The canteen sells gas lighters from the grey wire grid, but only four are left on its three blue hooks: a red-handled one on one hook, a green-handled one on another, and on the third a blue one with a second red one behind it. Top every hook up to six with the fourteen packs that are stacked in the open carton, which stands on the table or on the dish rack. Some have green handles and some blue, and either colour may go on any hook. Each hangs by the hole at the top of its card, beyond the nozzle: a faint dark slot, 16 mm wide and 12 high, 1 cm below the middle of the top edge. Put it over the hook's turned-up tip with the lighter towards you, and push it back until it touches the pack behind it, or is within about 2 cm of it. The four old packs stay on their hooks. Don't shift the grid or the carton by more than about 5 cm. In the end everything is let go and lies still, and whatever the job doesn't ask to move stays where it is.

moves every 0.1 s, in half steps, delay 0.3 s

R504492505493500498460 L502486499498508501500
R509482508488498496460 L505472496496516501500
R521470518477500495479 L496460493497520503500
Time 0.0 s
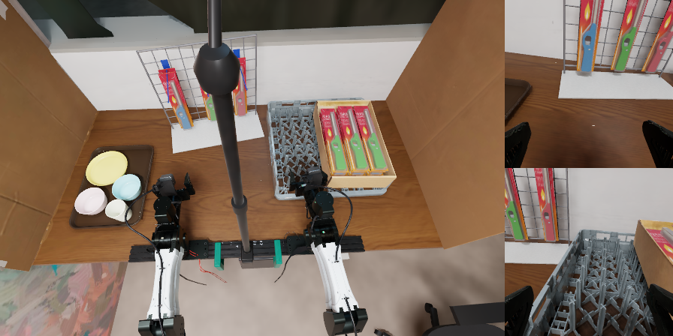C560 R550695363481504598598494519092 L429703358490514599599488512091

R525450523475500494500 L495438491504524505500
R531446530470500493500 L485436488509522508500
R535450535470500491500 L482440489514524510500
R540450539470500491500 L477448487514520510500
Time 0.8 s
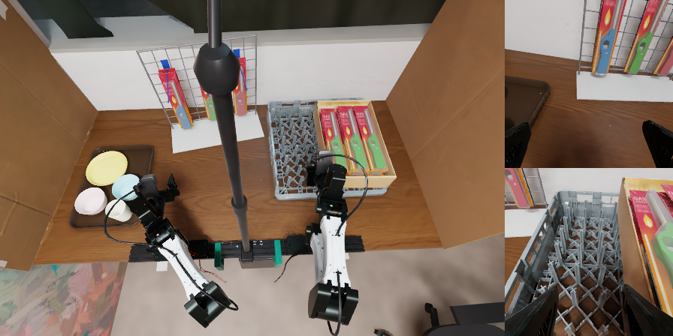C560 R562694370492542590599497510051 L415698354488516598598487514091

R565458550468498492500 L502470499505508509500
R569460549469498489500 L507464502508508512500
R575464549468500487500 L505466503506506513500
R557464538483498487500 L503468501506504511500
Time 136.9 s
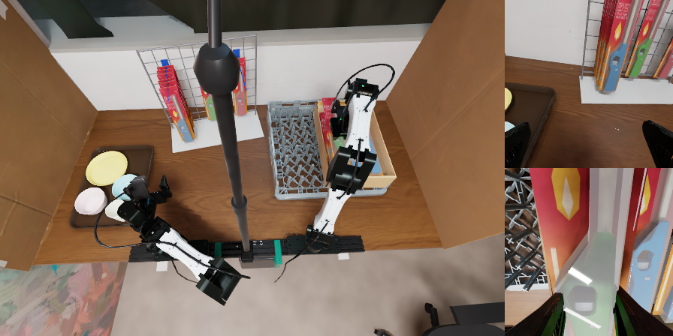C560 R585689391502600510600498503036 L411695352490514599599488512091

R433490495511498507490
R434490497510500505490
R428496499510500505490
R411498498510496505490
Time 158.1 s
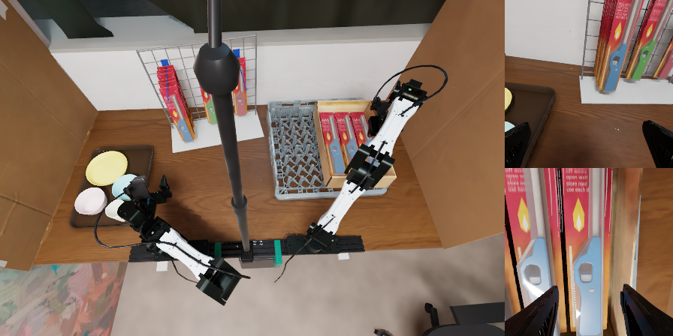C560 R623688395506598521600493500050 L411695352490514599599488512091

R511538501491500503500
R509534501492500503500
R508522499494500502500
R504512499
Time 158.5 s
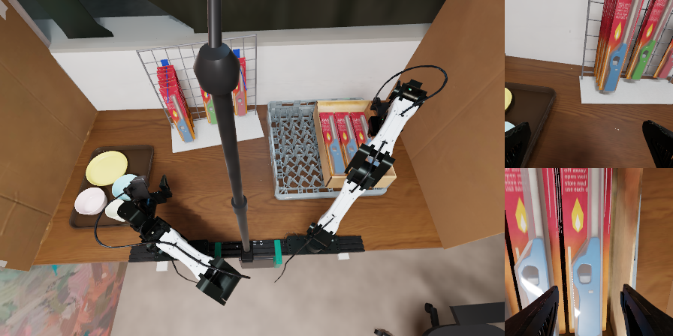C560 R623690395506598520600494501050 L411695352490514599599488512091

R501508497
hold
hold
hold
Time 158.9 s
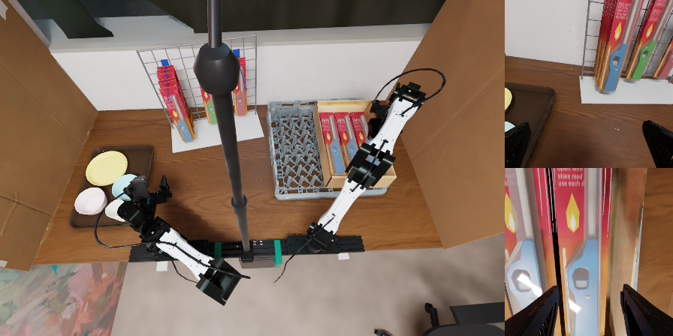C560 R625693395505598517600494501050 L411695352490514599599488512091

R496526501492502507500
R492550503485502511500
R496558506485502511500
R498548507490502508500
R497518505
R497504503
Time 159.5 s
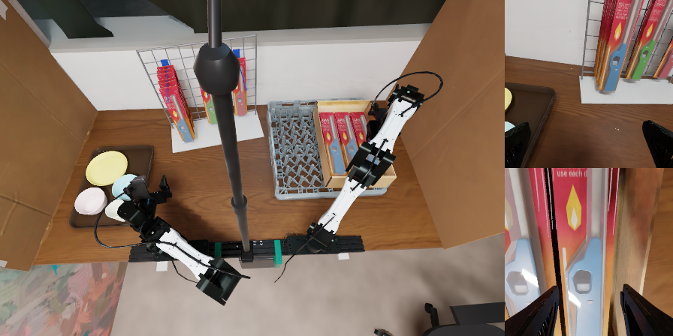C560 R624698394502599512600498501050 L411695352490514599599488512091

R495504504
R495504504
R495504504
R496504501
R496502501
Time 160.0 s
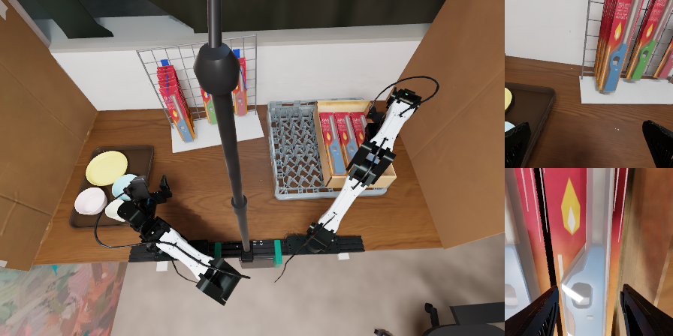C560 R625702395500600509600500501050 L411695352490514599599488512091

hold
R496494499504500499500
R494486496507500496500
R494488494507500496500
R494478496510500492500
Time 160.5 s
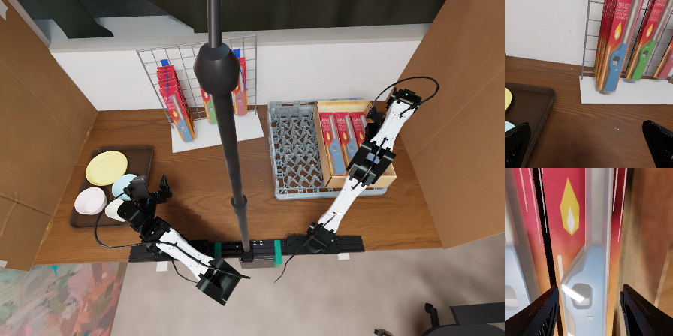C560 R625703395500600509600501500050 L411695352490514599599488512091

R496472499510500492500
R495472497507500496500
R498490501502498499500
R499508504498498501500
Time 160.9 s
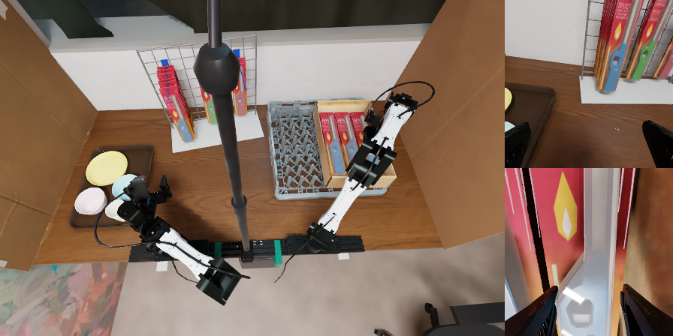C560 R625707394500600509600500499050 L411695352490514599599488512091

R499506504498498501492
R499506504498498501492
R499500504
R499494504
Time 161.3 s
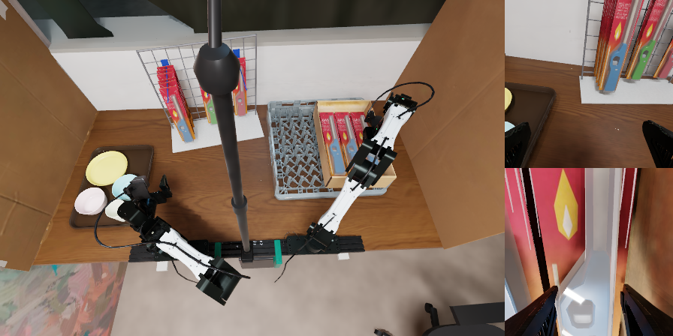C560 R624708394500600509600501499048 L411695352490514599599488512091

R499496504
R500494506
R500494506502498499460
R500496506502498499460
R501496504502498499465
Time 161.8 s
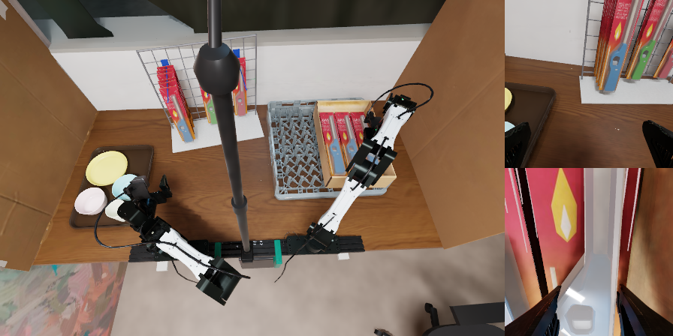C560 R624709394499600508600501499043 L411695352490514599599488512091

R499496503502498499465
R499496503502500499465
R499478503
R501462502
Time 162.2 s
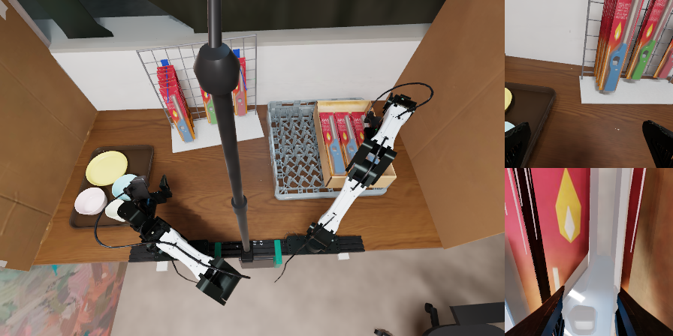C560 R625709395499600508600501499036 L411695352490514599599488512091

R501422502512500492490
R499394498523500486490
R496408495523500486490
R496412495524500484490
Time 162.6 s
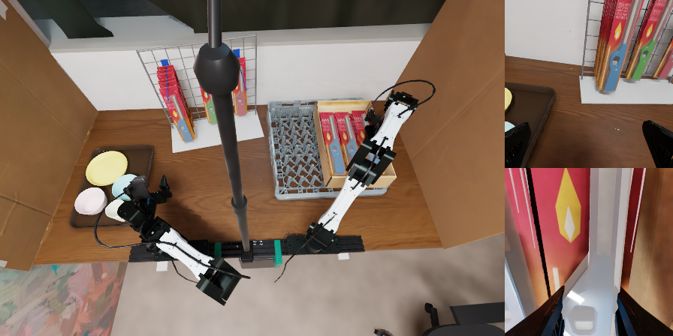C560 R624705395499600508600501500036 L411695352490514599599488512091

R496410493523500486490
R492416488518500490490
R487424492517500494490
R485420499523498494490
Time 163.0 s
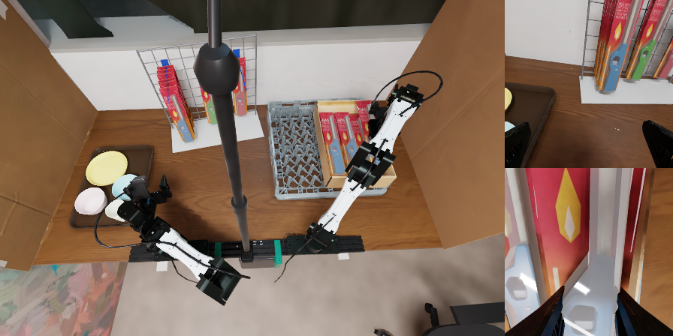C560 R625694395505598517600495499036 L411695352490514599599488512091

R460418505529494499490
R434412511533492504490
R423422511532490506490
R413438512530488509490
